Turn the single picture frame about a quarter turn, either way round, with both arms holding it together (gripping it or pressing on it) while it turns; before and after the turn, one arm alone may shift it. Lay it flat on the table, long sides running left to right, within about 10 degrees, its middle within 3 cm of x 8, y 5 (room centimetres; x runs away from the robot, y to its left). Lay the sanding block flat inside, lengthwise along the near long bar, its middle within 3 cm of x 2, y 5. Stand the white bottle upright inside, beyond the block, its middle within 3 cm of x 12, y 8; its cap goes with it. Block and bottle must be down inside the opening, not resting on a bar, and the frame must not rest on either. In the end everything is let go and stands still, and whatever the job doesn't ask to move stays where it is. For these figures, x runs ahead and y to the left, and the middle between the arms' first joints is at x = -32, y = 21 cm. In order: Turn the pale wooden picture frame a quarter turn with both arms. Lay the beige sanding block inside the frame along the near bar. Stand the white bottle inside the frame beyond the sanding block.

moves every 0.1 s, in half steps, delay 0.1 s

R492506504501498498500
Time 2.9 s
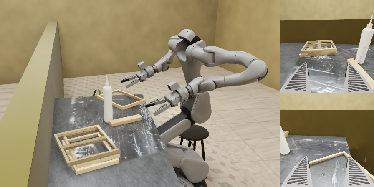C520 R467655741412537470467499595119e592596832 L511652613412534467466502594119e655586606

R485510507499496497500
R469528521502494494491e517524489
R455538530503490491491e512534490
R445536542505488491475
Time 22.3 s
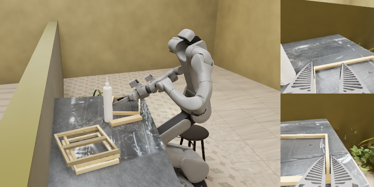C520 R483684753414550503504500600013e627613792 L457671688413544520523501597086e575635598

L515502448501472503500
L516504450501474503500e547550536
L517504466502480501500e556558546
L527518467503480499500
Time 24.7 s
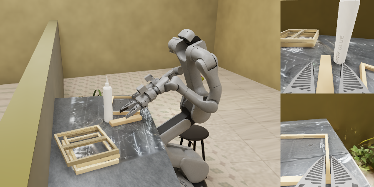C520 R483684753414550503504500600013e627613792 L471673647420544460456500590086e611663652

L506506500
L503502497
L503500497
hold
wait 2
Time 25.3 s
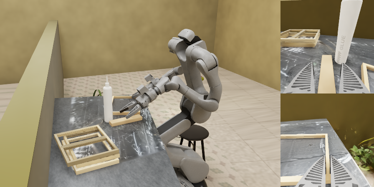C520 R483684753414550503504500600013e627613792 L472674646420545460455500589086e613663655

hold
hold
L500514500500498500494
L500526500500498500494
L500542500501500498485e522494516
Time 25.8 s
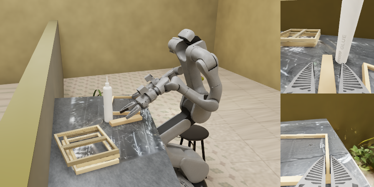C520 R483684753414550503504500600013e627613792 L472675646421545459454500589082e614663656

L500550500500500500489e527494518
L503544503503500499495
L502532501
L500516500500500500460
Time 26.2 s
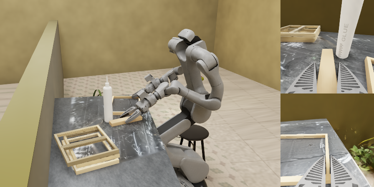C520 R483684753414550503504500600013e627613792 L472683646421545459454500589069e617662658

L499506502500500500460e504498508
L499502502500500500460e503500510
L499504502500500500460
L499504502500500500460
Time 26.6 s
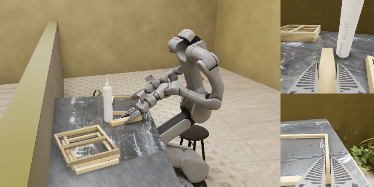C520 R483684753414550503504500600013e627613792 L472684646421545459454500589058e618662658

L499484502
L499464502
L499442497
L498434495
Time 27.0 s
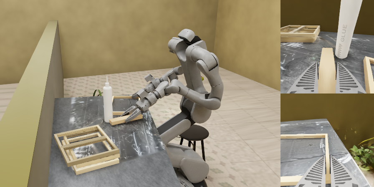C520 R483684753414550503504500600013e627613792 L472681647421546460454500589058e617662660

L498458495e485502524
L498482493e496500518
L498496499
hold
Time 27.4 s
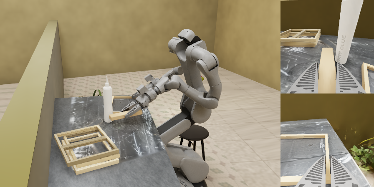C520 R483684753414550503504500600013e627613792 L472674646421545459454500589058e614662663

L499496497
L499496497
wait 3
R500488500 L513498500500504500490
R500478500 L525500503500508500490
R497480501501498498490 L545506512500518500490
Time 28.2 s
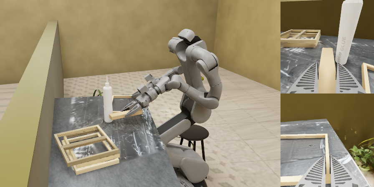C520 R483683753414550503504500600013e627613793 L473673646420545460455500589058e617662661

R496486501501494498490 L558508521501528498490
R487492502502490501490 L556506533501536498490
R480498501502488501490 L545506546501540498490
R477500500500486500490 L525506554501542498490
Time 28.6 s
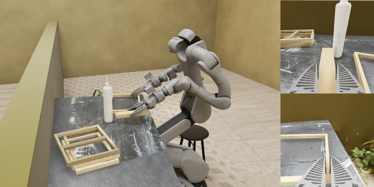C520 R481680753414550499499500600013e626612795 L483673649414545477474500597058e632656649

R473498499500484500490 L509504558500542500490
R473496499500482500490 L501504562500540500490
R473496499500482500490 L498502565500540500490
R473498499500482500490e470512536 L493498566500542500490
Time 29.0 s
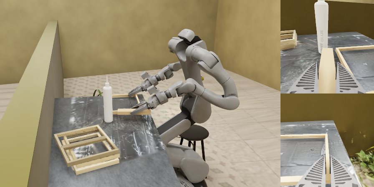C520 R475680753414550489487500599013e623614799 L484674661411545503503500600058e637649634

R471502498500482500490e467514539 L491500565500542500490
R472500496502482501490 L491504565498540499490
R473500499502484501490 L491502565498540499490
R481508500501488498490 L491500565500540500490
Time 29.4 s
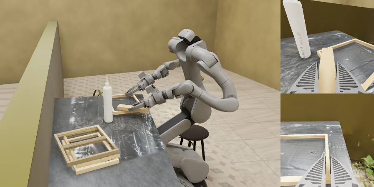C520 R470680753416550478475500597013e618617805 L483674675416545529532500595058e631647621

R487516500501492498490 L489500564500540500490
R494516500 L489496566499540502490e424482434
R497516501 L486496567499540502490e416480438
R498506499499500502519 L485496565497540501490
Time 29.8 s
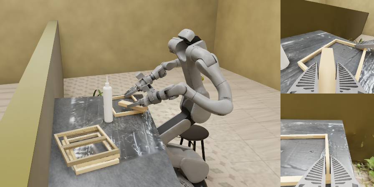C520 R468683753418551475471500596013e614619807 L482674689428545552558499581058e618644609

R498500499501500503519e494494511 L483492564499538502490
R498492499501500503515e493492512 L483490564499538502490
R502492501 L483490564499540502490
R502480501 L478490562501538504490
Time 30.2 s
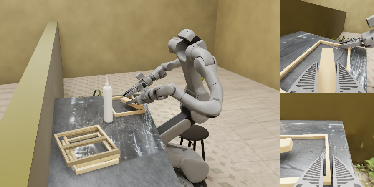C520 R467683753417550475471500596029e614619808 L482675705447546571579498561058e599642602

R499466502 L473490558500536506490
R501478503 L479488535499522504490
R504470501 L478504530499518504490
R503454503 L489532547499526502490
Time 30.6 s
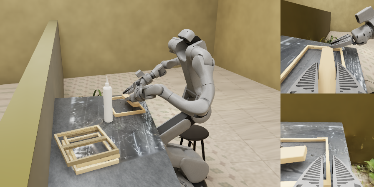C520 R467678753417550474470500596029e614617809 L479675716463546581591499542058e582640601

R504468501e496482516 L487516529501516503490
R504492501e492484516 L483512505
L494532500
L499532502
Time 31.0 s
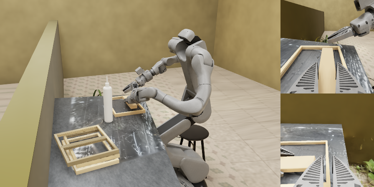C520 R467673753417550475471500596029e614615811 L478681721470545584594500533058e575640602

L501520503
L501508503500502500514
Re495494509 L502504501501502498509
Re495494509 L500500500500500500508
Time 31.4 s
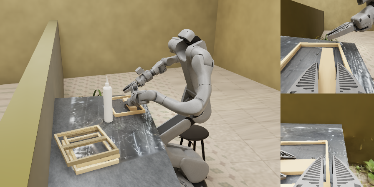C520 R467673753417550475471500596029e613615811 L478684721471546584594500533061e575641603

hold
hold
hold
L500484500
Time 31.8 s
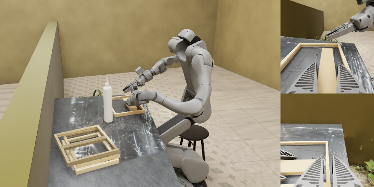C520 R467673753417550475470500596029e613614812 L478684721471545584595500533065e574641603

L500470500
L500466500
L500472500
Re491492512 L502474501
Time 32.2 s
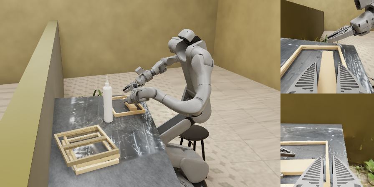C520 R467673753417550475471499596029e613614813 L478679721470546584594500533065e574640603

Re490490516 L501478503
L501482503
L501484503
L501484503
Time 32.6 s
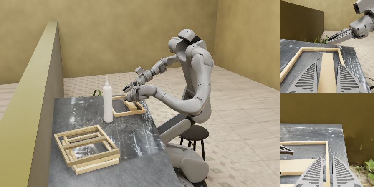C520 R467673753417550475471499596029e612613814 L478676721470546584594500533065e573639602

L501484503
L501484503
Re490488516 L501484503
Re488486517 L501488503
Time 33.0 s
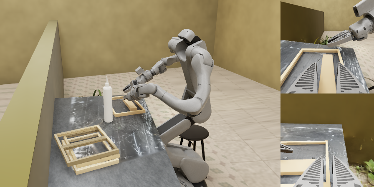C520 R467673753417550475471499596029e612612814 L478674721470546584594500533065e573639602

L501494503
L501496503
L501494503
L503494503
L503496503
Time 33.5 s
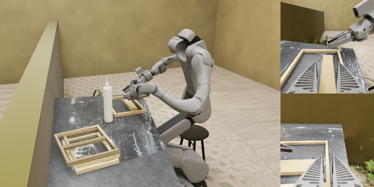C520 R467673753417550475470499596029e611611816 L478673721470546584594501533065e573639602

hold
hold
hold
L503498486502498501500
L506498472502496501500
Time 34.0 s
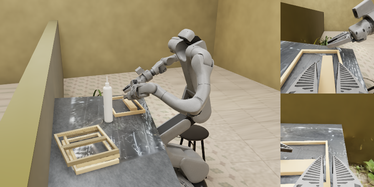C520 R467673753417550475471499596029e610611816 L478672720470545584594500533065e574638601

L513504452503492499500
L519504437503488499500
L519508447500490500500
L519508447500492500510
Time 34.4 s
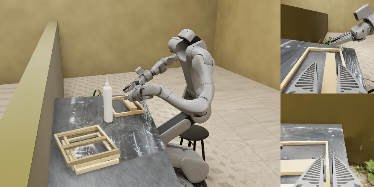C520 R467673753417550475471499596029e610611816 L479671710464544583592500539065e583637598

L515502435502490501510
L516504431503488499506
L516506433503490499511
L512504432502490501510
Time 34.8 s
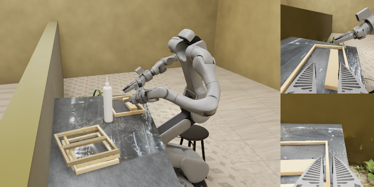C520 R467673753417550475471499596029e610611816 L480670697458542580588501547076e595633594

L511504429503490499506
L507504432503490499512
L503502433503490499511
L503498433504490499506
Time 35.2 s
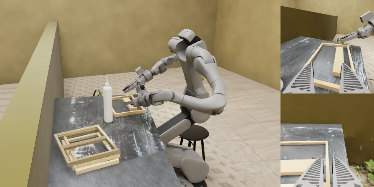C520 R467673753417550475471499596029e610611816 L480668682451540577584501554090e605628592

L497496433504492499510
L492496435503492499509
L486490433502492501505
L481488436502492501500
